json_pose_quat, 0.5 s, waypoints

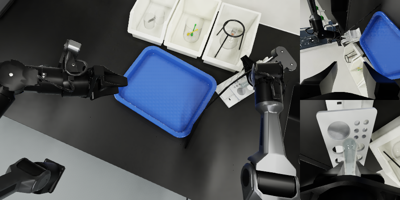R 562 -244 113, 48 -18 -86, 59 79 16, 20. L 294 130 295, 52 -71 -46, -15 46 -87, 52. Camera 125 -30 766, 32 14 -94, 37 -93 -1
{"right": {"position": [0.562, -0.244, 0.113], "rotation": [0.266, 0.326, 0.907, -0.006], "gripper": 0.020}, "left": {"position": [0.294, 0.130, 0.295], "rotation": [0.199, -0.203, 0.831, -0.478], "gripper": 0.052}}

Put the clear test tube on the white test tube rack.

{"right": {"position": [0.562, -0.244, 0.112], "rotation": [0.267, 0.326, 0.907, -0.005], "gripper": 0.042}}
